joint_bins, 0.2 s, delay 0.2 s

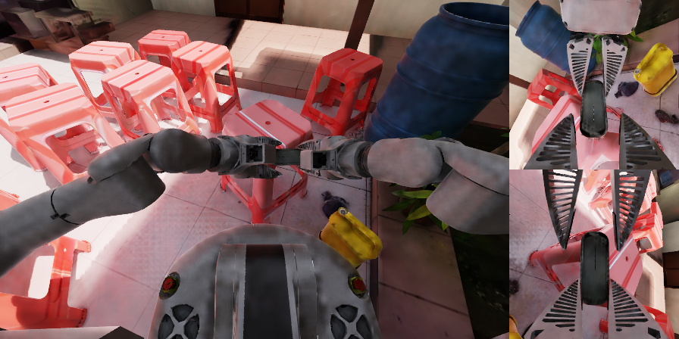R joints -34 -78 -39 -162 -9 -62 31, 459 -114 435, 67 31 -68, 71 3 71, 46. L joints 34 57 40 -151 9 48 -37, 442 -39 445, 51 -62 -60, -77 -2 -64, 78. Base. Head 0 50. Camera 40 26 881, 64 0 -77, 0 -100 0

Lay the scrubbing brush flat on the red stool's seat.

128 128 128 128 128 128 128 4 126 126 131 130 130 128 128 80 128 128 128 128 128
